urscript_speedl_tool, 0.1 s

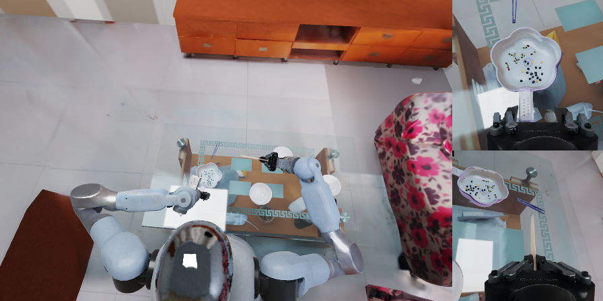R 194 1065 456, -52 73 45, 17 -43 89, 5. L -97 1156 306, 16 93 33, 92 -3 -38, 60. Camera 1226, 2 90 43, 100 -2 0

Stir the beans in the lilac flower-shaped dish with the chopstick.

speedl(in_tool([0.000, 0.000, 0.000, 0.00, 0.00, 0.00]), a=5) # right
rq_move(255) # right
speedl(in_tool([-0.037, -0.050, -0.008, 0.15, -0.14, -0.12]), a=5) # left
rq_move(106) # left
